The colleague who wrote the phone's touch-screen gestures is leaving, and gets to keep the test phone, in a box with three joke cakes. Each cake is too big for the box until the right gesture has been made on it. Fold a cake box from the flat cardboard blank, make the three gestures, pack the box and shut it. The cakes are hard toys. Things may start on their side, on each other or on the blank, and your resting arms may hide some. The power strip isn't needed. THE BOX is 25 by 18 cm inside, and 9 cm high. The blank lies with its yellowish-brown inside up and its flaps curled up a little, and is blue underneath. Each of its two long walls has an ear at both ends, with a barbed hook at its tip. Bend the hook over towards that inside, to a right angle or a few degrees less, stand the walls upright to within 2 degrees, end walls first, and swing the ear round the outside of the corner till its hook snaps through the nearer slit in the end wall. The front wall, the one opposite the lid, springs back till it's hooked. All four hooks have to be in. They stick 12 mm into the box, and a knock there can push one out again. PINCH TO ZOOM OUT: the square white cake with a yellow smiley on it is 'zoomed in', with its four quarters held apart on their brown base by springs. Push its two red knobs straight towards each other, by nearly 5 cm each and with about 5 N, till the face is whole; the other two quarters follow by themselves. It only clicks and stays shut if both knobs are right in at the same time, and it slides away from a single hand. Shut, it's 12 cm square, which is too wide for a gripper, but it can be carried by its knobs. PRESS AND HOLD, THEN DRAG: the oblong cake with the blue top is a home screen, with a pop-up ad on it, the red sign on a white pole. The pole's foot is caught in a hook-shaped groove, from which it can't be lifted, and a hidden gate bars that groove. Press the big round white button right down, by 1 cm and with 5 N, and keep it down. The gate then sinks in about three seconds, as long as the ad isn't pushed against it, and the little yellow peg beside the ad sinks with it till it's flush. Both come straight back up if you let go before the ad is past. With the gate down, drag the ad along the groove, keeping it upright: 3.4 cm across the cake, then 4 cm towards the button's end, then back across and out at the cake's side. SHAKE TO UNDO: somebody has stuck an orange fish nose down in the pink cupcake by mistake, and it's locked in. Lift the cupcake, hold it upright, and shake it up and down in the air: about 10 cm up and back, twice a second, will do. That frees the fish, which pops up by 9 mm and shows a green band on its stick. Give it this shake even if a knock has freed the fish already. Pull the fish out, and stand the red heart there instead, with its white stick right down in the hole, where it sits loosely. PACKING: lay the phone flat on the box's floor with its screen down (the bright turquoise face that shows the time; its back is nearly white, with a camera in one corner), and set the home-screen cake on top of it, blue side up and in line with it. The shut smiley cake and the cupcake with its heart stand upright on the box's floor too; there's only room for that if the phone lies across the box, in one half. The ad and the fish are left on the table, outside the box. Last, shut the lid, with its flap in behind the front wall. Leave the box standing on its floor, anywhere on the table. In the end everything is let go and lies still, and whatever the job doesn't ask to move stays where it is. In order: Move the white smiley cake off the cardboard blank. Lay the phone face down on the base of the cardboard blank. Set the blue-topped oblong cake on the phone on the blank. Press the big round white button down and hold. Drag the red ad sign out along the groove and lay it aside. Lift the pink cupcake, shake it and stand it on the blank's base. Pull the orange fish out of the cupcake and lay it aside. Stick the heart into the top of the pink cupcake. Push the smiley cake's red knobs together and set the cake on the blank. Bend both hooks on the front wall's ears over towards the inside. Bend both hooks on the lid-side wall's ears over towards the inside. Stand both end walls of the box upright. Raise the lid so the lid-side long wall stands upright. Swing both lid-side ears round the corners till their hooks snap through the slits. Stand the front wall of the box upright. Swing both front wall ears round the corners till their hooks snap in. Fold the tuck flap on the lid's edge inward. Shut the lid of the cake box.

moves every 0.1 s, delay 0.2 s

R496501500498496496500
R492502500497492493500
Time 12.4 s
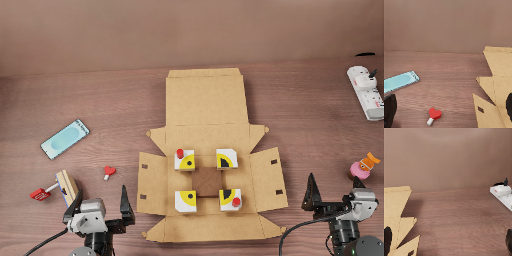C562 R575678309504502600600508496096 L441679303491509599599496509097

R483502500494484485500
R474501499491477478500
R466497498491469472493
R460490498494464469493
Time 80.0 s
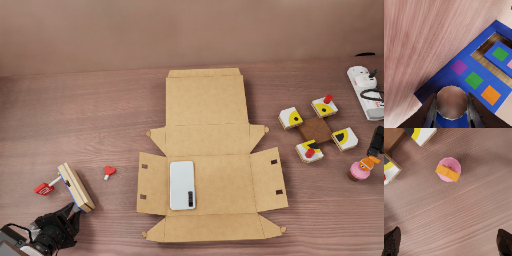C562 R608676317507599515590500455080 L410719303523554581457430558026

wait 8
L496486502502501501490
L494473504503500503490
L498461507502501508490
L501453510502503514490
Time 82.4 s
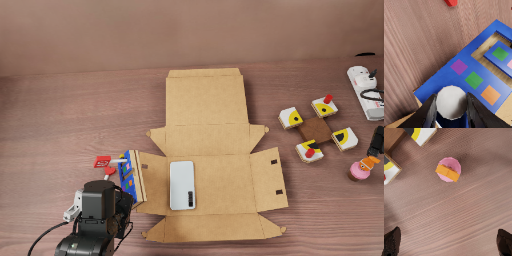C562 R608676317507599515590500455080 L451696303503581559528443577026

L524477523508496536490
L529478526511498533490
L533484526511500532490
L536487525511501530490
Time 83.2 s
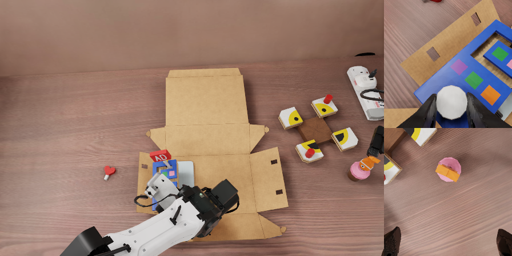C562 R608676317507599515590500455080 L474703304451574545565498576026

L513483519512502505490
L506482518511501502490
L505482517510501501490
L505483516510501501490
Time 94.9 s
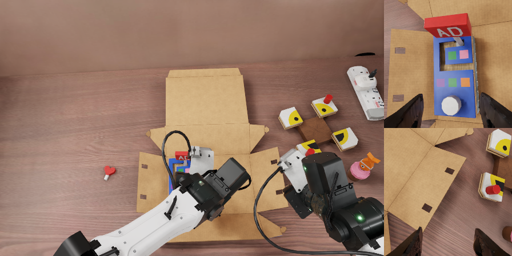C562 R553684308494581559578467553039 L489695315477582552596529496050

R449512490514466481492 L508490518480548506500
R449514490514466480489 L506498516479548507500
R448516489514465479492 L506498516479548506500
R447515488514464480488 L507492519482547503500
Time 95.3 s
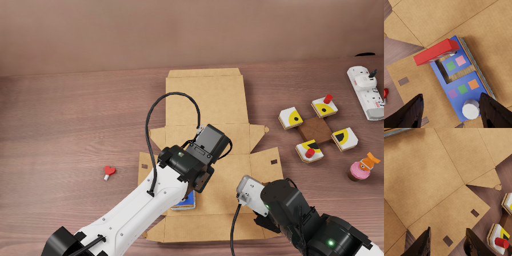C562 R532687304479572566545448572024 L489693322490592539582529451050

R447513488515463481491 L508489521483547501500
R445510488516461482492 L508490520484546500500
R443508488516460483495 L507491520485545500500
R443513499514466486492 L506491518487540499500
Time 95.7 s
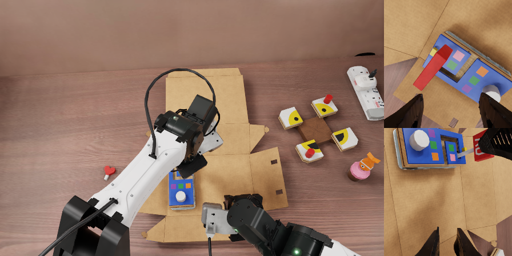C562 R511691300463566565507432573009 L488694327494598517552517416050

R442516510511472490500 L505490517490535498500
R452519520507482493500 L504491514494527497500
R461519526505490497500 L504491511497520497500
R474512522503495499500 L503491506499512497500
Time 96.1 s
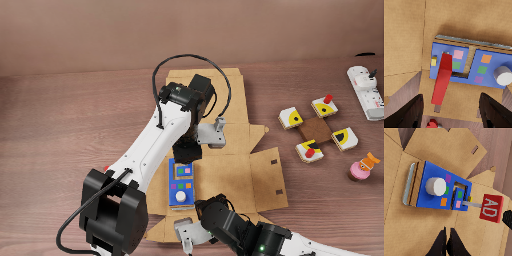C562 R493698301452564560476425562000 L488693331494600501517502401050

R482507516502497500500 L503491504500506496500
R487497509502497502500 L502491503500503496500
R489491506502498503500 L502492503500502496500
R491490504502498503500 L502493503501501497500
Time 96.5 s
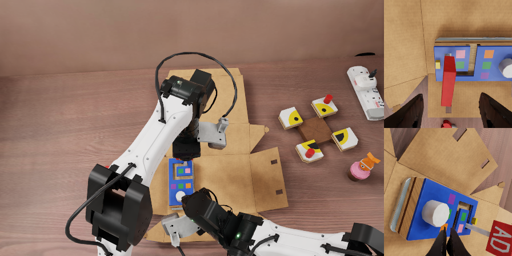C562 R487705307452565558470425559000 L488693332494600499505499400050

R491490504502499503500 L501494503501500497500
R491490504502499503500 L501494503501500497500
R492491504502499503500 L501494502
R492491504502499503500 L501494502
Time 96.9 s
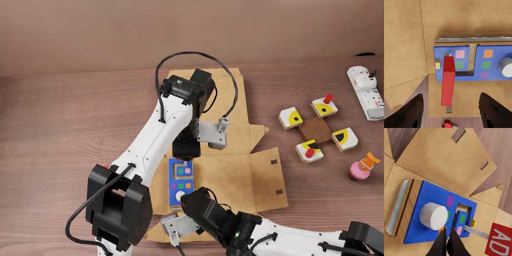C562 R486705307451565558470425559000 L488692332495600499503499400050

R492491504 L501494502
R493492504 L500494502
R493492504 L501494502
R493492504 L501494502
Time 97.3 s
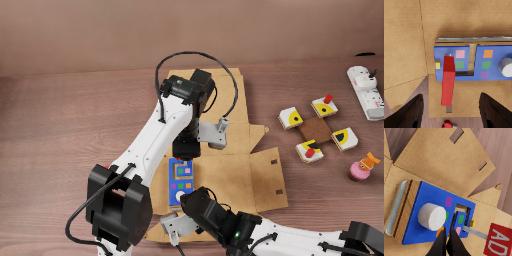C562 R486705307450564558471424558000 L488692332495600499503499400050

R493492503 L501494502
R493492503 L501494502
R493493503 L501494502
R493493503 L501494502
R494493503 L501494502
R494493503 L501494502
R494494502 L501494503
R495494502 L500495502
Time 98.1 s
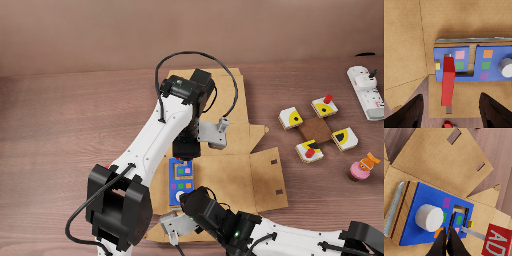C562 R486705308450564558471424558000 L489692332495600499503499400050

R495494503 L500496501
R495494502 L500496501
R495494502 L500496501
R495494502 L500496501
R495494502 L500496501
R495494502 L500496501
R495495502 L500497501
R496496501 L499497500
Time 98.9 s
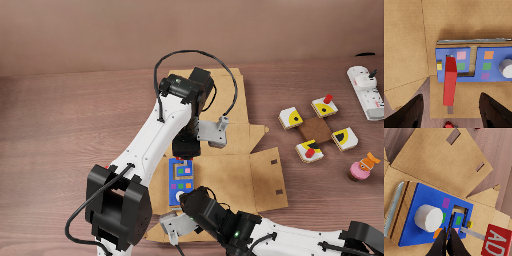C562 R485704308450564559471424558000 L489692333497600499503500400050

R498499501
hold
hold
hold
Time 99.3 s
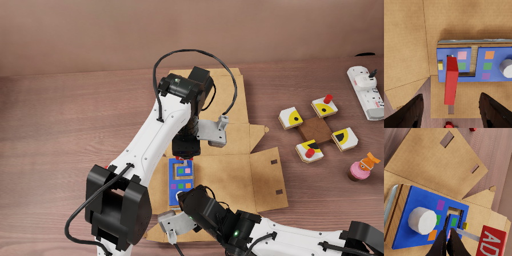C562 R484703308449563559472423557000 L489691333497600500503500400050

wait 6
R501504500499500499500 L496504500500504500500
R502508501 L492509499500507500500
R504513501499500498500 L490515497500508500500
R506516500 L492517497500507500500
R508518498498500497500 L495517496500505500496
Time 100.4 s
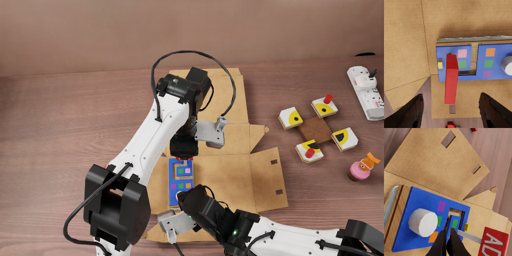C562 R484704309449563559472423557000 L487693333497600499500499400050

R511520497497500496500 L498518496500503500500
R512522496497500496500 L499520496499502500494
R512521496498500496500 L499520496
R512521495498499496500 L499519496
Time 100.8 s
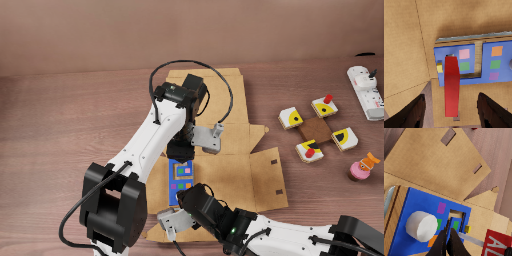C562 R484706310449562559472423557000 L486698333497600500495500400046

R511519495497499496500 L498518496
R507510495498500498500 L500513496
R502501495500500500500 L502509497
R502501495 L502507498
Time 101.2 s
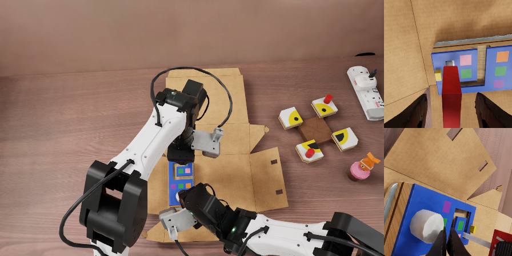C562 R484708311449563559472423557000 L486703333498600500495500400043

R503501495 L502507498
R505502496 L502507498
R505502496 L502507498
R505502496 L502507498
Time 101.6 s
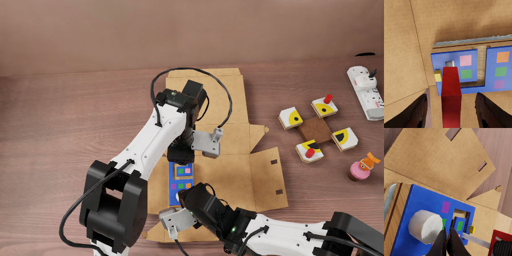C562 R484708311448562559472423557000 L486703333498600500495500400043

R505502496 L501507497
R505502496 L501506496
R504502496 L500505497
R503501496 L501504497
R502499497 L501504497
